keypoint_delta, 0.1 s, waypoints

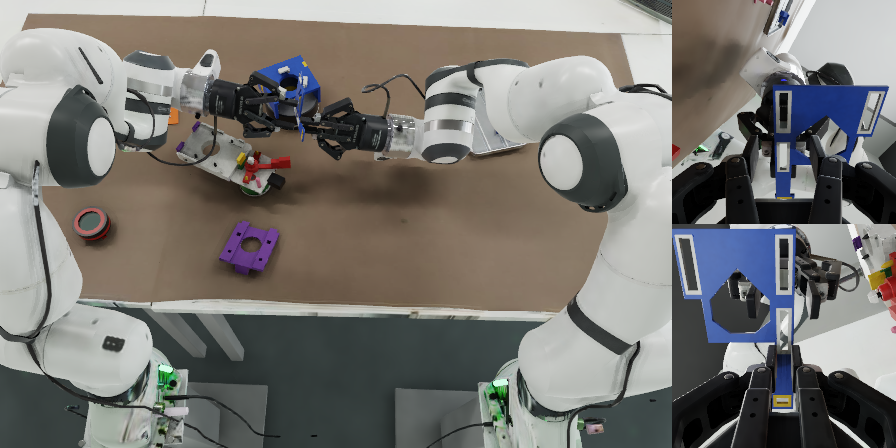R -45 848 639, -97 -23 -4, -18 86 -48, 15. L -75 861 675, 98 11 -18, 18 -86 48, 48. Camera 1031, 2 90 44, 100 -2 0

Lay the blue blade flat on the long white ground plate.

R499500500498513492504487506 L505500501499503497501496502
